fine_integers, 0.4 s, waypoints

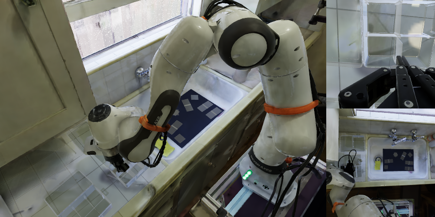R 373 428 79, -1 -1 -100, -99 -13 1, 1. Camera -49 565 868, 51 -46 -73, -67 -74 0
37343,42791,7943,23551,-20582,-6,108

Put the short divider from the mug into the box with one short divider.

37238,42806,6346,23534,-20590,-18,0
